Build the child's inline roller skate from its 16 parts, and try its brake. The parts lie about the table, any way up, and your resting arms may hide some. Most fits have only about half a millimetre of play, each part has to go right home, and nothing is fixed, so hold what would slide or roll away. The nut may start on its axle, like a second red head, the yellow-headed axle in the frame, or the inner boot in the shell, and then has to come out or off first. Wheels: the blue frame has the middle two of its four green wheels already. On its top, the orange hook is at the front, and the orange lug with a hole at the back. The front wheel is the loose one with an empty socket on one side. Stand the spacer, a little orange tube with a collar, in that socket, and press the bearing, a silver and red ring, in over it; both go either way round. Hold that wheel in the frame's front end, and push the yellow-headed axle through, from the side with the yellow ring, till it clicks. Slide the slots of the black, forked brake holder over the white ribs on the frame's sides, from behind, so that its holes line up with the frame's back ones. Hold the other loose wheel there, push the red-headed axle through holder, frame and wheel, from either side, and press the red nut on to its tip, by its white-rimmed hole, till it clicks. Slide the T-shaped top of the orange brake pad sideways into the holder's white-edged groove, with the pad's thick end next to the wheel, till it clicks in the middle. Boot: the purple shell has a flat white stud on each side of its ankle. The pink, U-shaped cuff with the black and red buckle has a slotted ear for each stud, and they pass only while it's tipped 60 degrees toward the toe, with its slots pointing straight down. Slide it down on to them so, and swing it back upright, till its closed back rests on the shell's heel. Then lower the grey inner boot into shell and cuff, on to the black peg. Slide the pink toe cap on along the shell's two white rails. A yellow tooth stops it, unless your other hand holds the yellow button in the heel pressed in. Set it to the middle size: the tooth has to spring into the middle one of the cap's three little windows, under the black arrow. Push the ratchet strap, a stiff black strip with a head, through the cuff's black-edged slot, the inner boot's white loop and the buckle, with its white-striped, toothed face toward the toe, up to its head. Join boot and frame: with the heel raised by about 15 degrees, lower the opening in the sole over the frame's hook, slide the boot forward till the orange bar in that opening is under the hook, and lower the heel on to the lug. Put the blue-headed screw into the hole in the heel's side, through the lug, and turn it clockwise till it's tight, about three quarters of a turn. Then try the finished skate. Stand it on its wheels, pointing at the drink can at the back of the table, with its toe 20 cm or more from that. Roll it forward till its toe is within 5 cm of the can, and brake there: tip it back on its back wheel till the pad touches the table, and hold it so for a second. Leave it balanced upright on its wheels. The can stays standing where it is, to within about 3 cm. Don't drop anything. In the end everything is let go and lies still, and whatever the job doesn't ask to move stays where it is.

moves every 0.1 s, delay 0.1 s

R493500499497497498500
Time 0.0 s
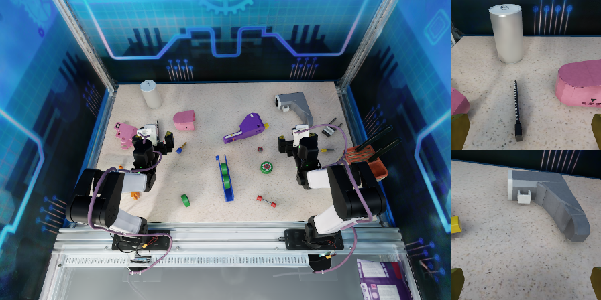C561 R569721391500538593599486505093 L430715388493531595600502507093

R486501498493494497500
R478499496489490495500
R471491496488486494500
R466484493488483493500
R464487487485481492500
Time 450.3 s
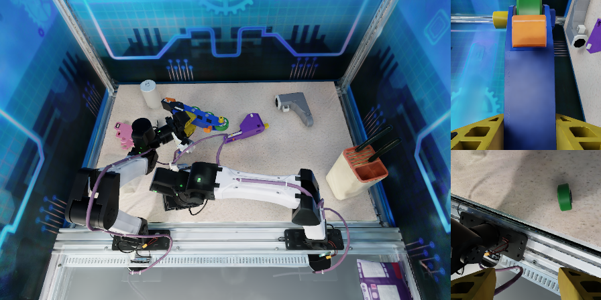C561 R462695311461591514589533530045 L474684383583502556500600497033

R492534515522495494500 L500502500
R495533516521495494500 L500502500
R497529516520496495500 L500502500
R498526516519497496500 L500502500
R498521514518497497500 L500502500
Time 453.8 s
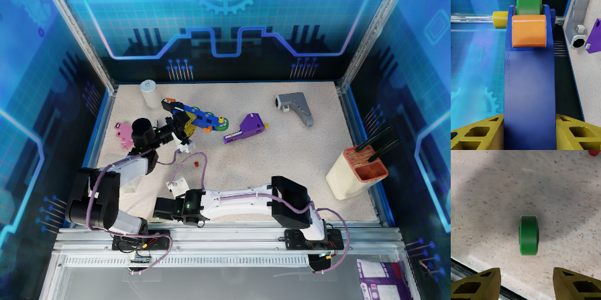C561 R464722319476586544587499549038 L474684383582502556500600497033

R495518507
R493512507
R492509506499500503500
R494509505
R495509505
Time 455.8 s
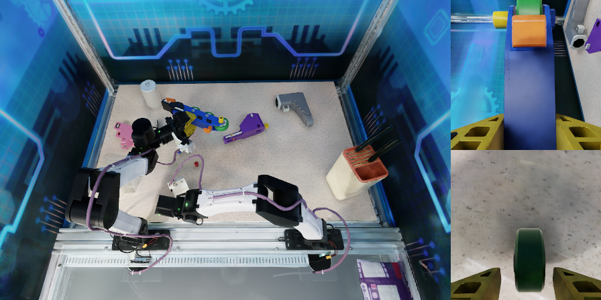C561 R462733324476587544587500548038 L474684383582502556500600497033

R500499500500500500471
R500499501500500500471
R500491501500500500484
R500483501500500500489
R500476500500500500489
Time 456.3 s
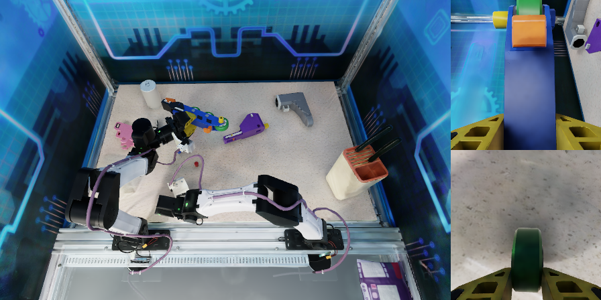C561 R462733324476587543587500549020 L474684383582502556500600497033

R500469500500500501489
R498470501
R498474501
R498476501
R498476501501500503490
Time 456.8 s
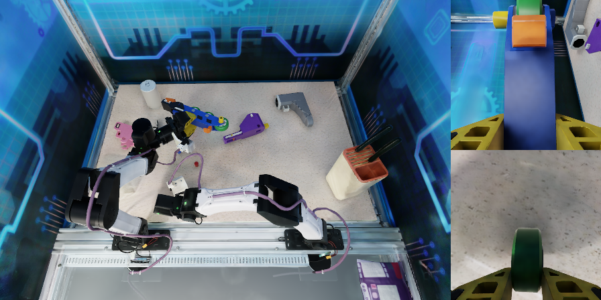C561 R462731324478588543587499549020 L474684383582502556500600497033

R497476501501500503490
R497478501501500503490
R497481501501500503490
R499486501501500503490
R499492501
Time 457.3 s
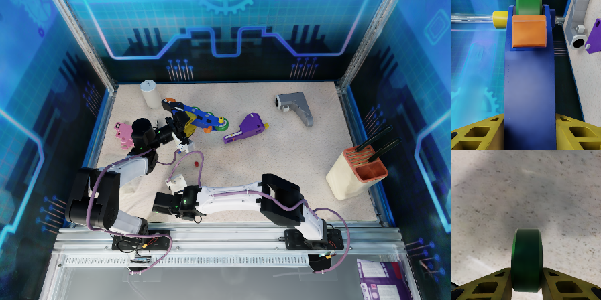C561 R462727324476587543587500549020 L474684383582502556500600497033

hold
R501503500
R501504500
R501504500
R501504500
R501503501
R501503500
R501503500
R501503500
R501503500
R506503504500505500490
R512502507500509500490
R520503511500515501490 L491498504500497500490
R527503515499520501490 L482497508500494500490
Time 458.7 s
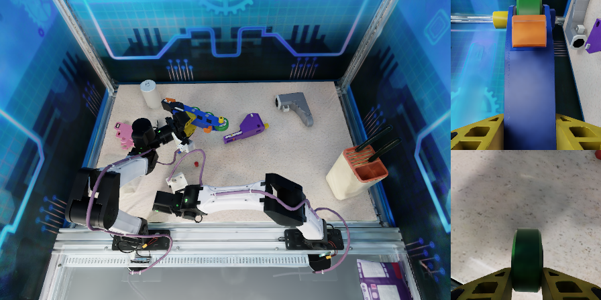C561 R463726324477587544589501546020 L474684383582502557500600497033

R532502517499523501490 L473495512500492500490
R533498518500525502490 L470493513500491500490
R532496516500524502490 L473491511500492500490
R532497514500523502490 L478490509500493500490
R528498512500520501490 L487490505500496500490
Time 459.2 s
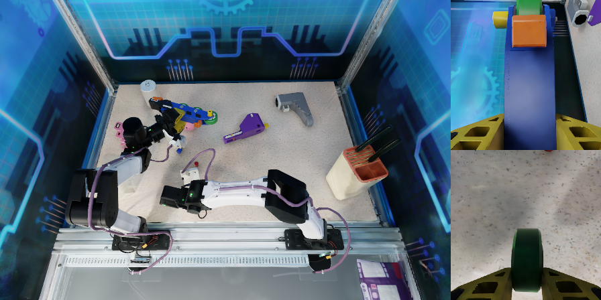C561 R471728331486587547597503523020 L463685388575502566500600496033

R525499510500517500490 L495488502
R519498506500512500490 L499487500
R515498503500508499490 L500486500
R512502501501505499490 L500485500
R509505501501504499490 L500485500
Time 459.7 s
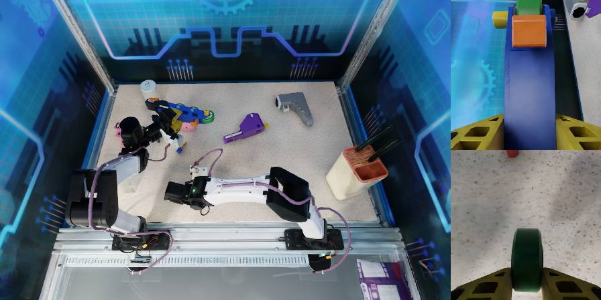C561 R476728334492587548600505509020 L461686389574504567500600494033

R508506501501503499490 L500485500503500500490
R505505502 L500485501504500500490
R504507502 L501489501503500500490
R503508502 L500496501
R502509502
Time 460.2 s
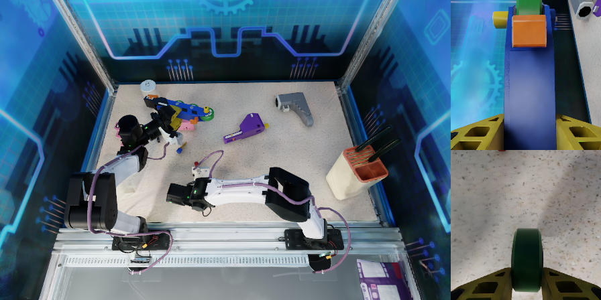C561 R478731333494588548600503508020 L461682389574502567500600497033

R502510503
R502509502
R503508502
R503507502
R504507502
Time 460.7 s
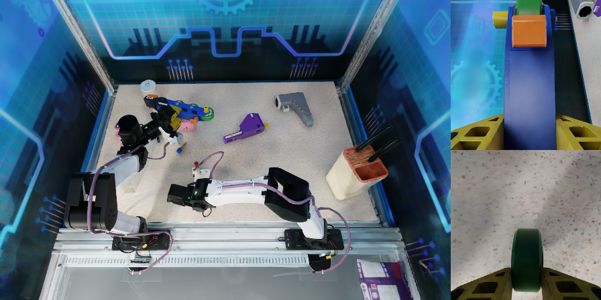C561 R478732333492587548600504508020 L461682389574502567500600497033

R504507502501503498490
R504507502501503498490
R504506502
R504507501
R503507500
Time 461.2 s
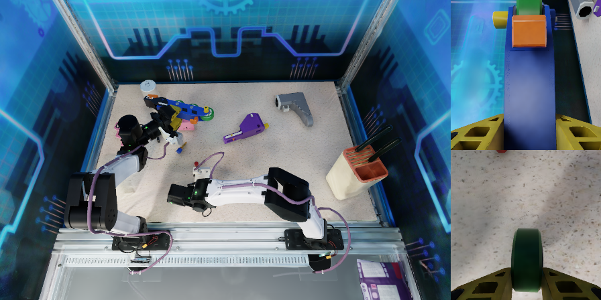C561 R478731334493587549600505506020 L461682389574502567500600497033

R503506500
R502505500
hold
hold
hold
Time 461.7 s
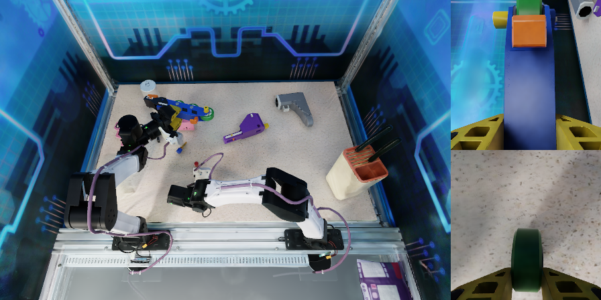C561 R478733334494587549600504505020 L461682389574502567500600497033

R500500500500499500517
R500500500500500500517
R500499500500500500513
hold
R499491496
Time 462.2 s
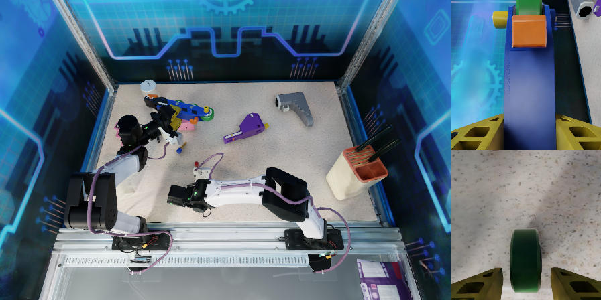C561 R479733334495587550600503505035 L461682389574502567500600497033

R500483492
R500474489
R500464488
R497457488
R497454488500499503500
R499461490500499503500
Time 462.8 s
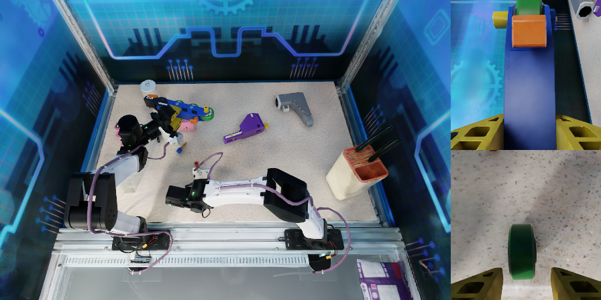C561 R479729332498587549600500504035 L461682389574502567500600497033

R500467493500499504500
R499474494500499504500
R498477494500499504500
R498478494500499504500
R498477494500499504500
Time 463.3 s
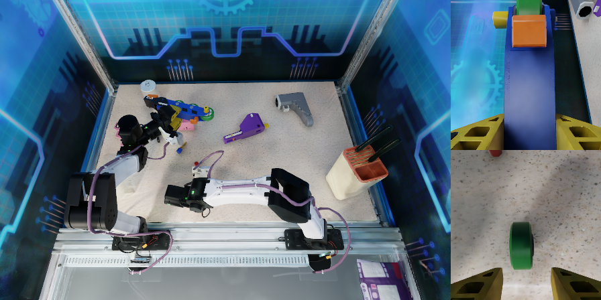C561 R480726332498587549600500504035 L461682389574502567500600497033

R497479495500499504500
R496485497500500503500
R498494498
R500502499
R501504499
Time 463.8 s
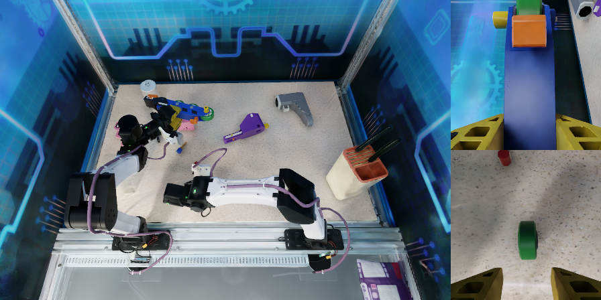C561 R479720331494587549600504505035 L461682389574502567500600497033

R500504499
R500504499
R499504500
R499504500
R500504500
R500503500
R499503500
R500503500
R499502500500495499500 L492503502500497500490
R499500501500491498500 L484506504500493500490
R499500501500485496500 L476509506500490500490
R500501502500480495500 L472512506500488500490
R500500502500477494500 L474512506500488500490
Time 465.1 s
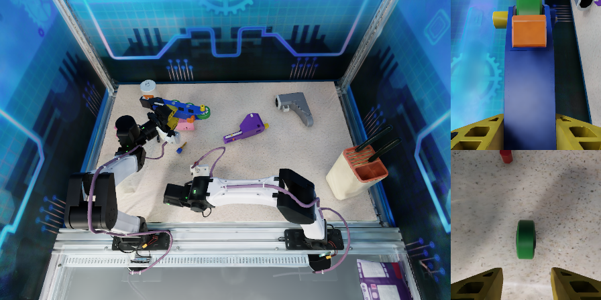C561 R479720330494587549599500512035 L456683390570502571500600496033

R499496502500474495500 L477510505501489500490
R497491503501473497500 L485506503501492500490
R497490505501472497500 L491503501502495500490
R497491506501471497500 L496501499502497500490
R495492505500471496500 L498501498
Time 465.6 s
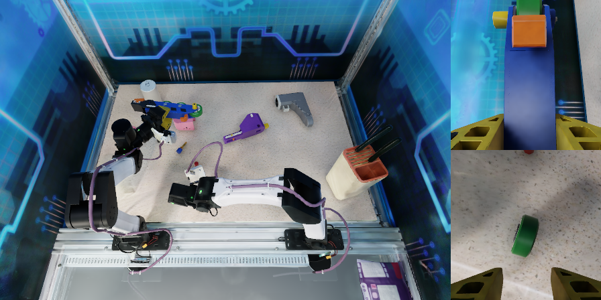C561 R480721330489588546591490541035 L450685392562503578501600496033

R496493504500471496500 L498502498
R495492503500470497500 L499502498
R496492503500470497500 L499501498
R495491503501470497500
R494492503501470497500
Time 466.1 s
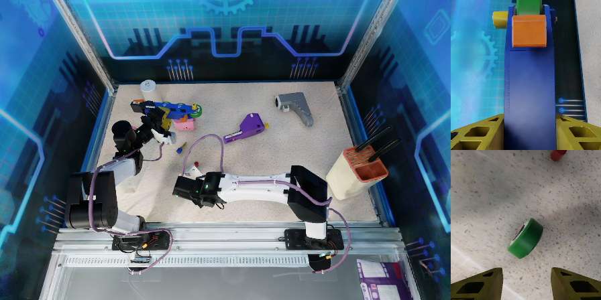C561 R480721331483590541571483568035 L449686392561503579501600496033

R495493502501470497500
R496493502500470497500
R496492502500470498500
R495491502500470498500
R495491502500470498500
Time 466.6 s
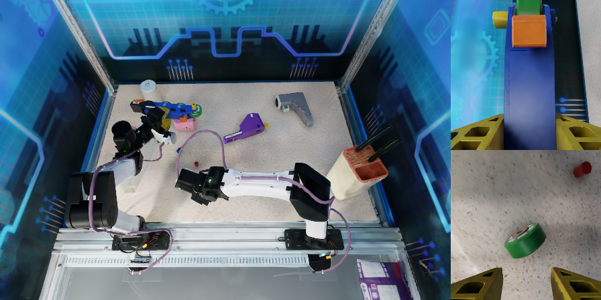C561 R480721331479592534543477587035 L449686392561502579500600497033

R495491501500470498500
R494490502500470498500
R494489501500470498500
R494488501500469498500
R493488501500469498500
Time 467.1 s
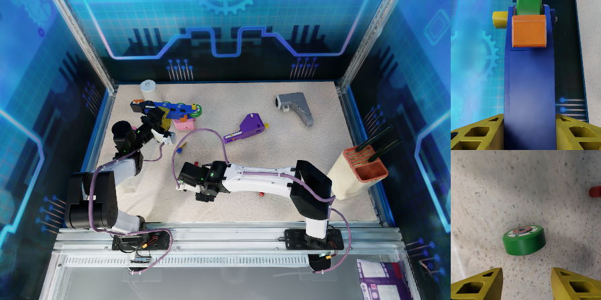C561 R481722332478594526510475596035 L449686392561502579500600497033

R494489501500469497500
R494491501499470497500
R495494501499470496500
R496498501498470495500
R497502500498469493500
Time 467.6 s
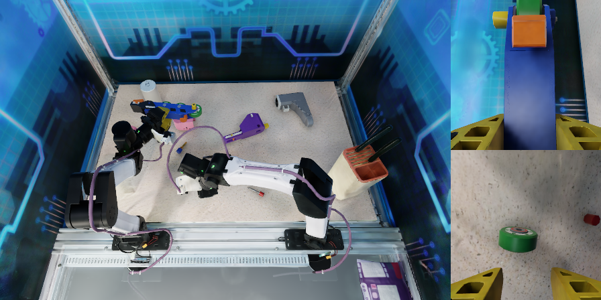C561 R480718333475595520477474594035 L449686392561502579500600497033

R498504499498469493500
R499504498498469493500
R500503498498470493500
R499502499498470493500
R499502499497470493500
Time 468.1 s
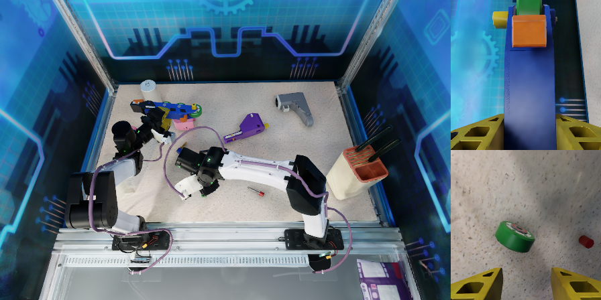C561 R479718334479597514445476580035 L449686392561502579500600497033

R500503499497470493500
R502503499497470492500
R503504498496470492500
R503504498496470492500
R503504498496471492500
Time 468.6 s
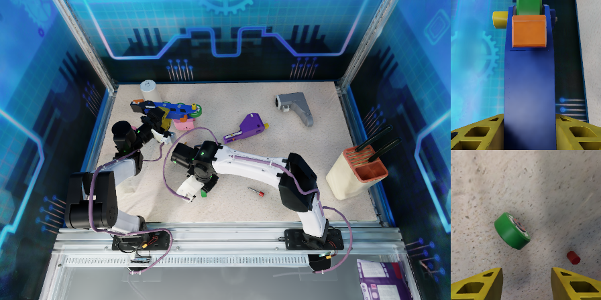C561 R479717335484598509419482556035 L449686392561502579500600497033

R504504497496471491500
R504504497496471491500
R505504497496471491500
R506505497496471491500
R507505498496474491500
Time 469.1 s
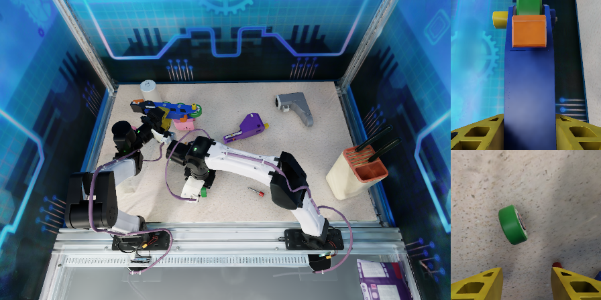C561 R478717336491599506404490527035 L449686392561502579500600497033

R507505498496476491500
R508505498496480492500
R508505498497483493500
R508506498497488494500
R507505498497492495500
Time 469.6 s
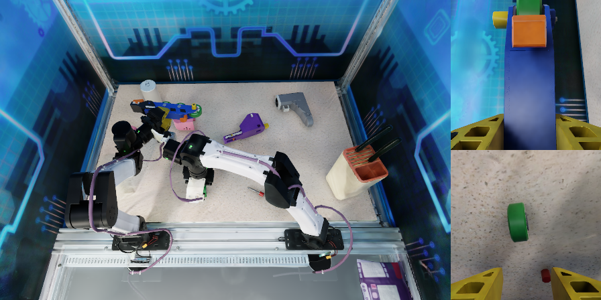C561 R479716336496600504400496503035 L449686392561502579500600497033

R505506499497495496500
R505506499497497497500
R505506499497498497500
R505506499497498497500
R504505499497499497500
